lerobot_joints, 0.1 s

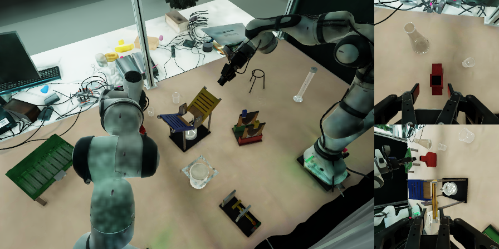R joints -8 12 19 -115 57 112 -31, 531 -230 292, -14 81 -57, 10 -56 -82, 29. L joints -49 27 24 -104 1 143 -39, 650 238 186, 29 5 -96, 17 -99 0, 62. Camera -189 381 1154, 52 -29 -80, -49 -87 0
{"right_j1.pos": -7.7, "right_j2.pos": 12.2, "right_j3.pos": 18.7, "right_j4.pos": -114.9, "right_j5.pos": 56.8, "right_j6.pos": 111.7, "right_j7.pos": -30.6, "right_grip.pos": 33, "left_j1.pos": -49.4, "left_j2.pos": 26.9, "left_j3.pos": 24.0, "left_j4.pos": -104.3, "left_j5.pos": 1.4, "left_j6.pos": 143.3, "left_j7.pos": -38.6, "left_grip.pos": 71}

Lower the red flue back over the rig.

{"right_j1.pos": -7.7, "right_j2.pos": 12.2, "right_j3.pos": 18.7, "right_j4.pos": -114.9, "right_j5.pos": 56.8, "right_j6.pos": 111.7, "right_j7.pos": -30.6, "right_grip.pos": 34, "left_j1.pos": -49.0, "left_j2.pos": 27.7, "left_j3.pos": 23.5, "left_j4.pos": -103.1, "left_j5.pos": 0.0, "left_j6.pos": 141.4, "left_j7.pos": -38.1, "left_grip.pos": 70}
